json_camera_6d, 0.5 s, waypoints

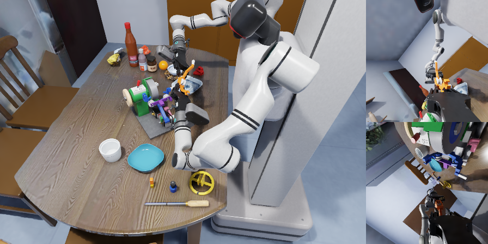R -5 -202 954, 6 83 -55, 71 35 61, 32. L -12 -136 923, -5 -82 57, 71 37 60, 23. Camera 807, -1 -70 -71
{"right": {"position": [-0.005, -0.202, 0.954], "rotation": [-0.699, 0.431, 0.570, 0.712, 0.350, 0.609], "gripper": 0.032}, "left": {"position": [-0.012, -0.136, 0.923], "rotation": [0.700, -0.435, -0.567, 0.712, 0.365, 0.599], "gripper": 0.023}}

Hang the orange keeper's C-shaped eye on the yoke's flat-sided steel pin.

{"right": {"position": [-0.003, -0.178, 0.939], "rotation": [-0.699, 0.435, 0.568, 0.713, 0.355, 0.605], "gripper": 0.031}, "left": {"position": [-0.012, -0.136, 0.923], "rotation": [0.700, -0.435, -0.566, 0.712, 0.366, 0.599], "gripper": 0.000}}
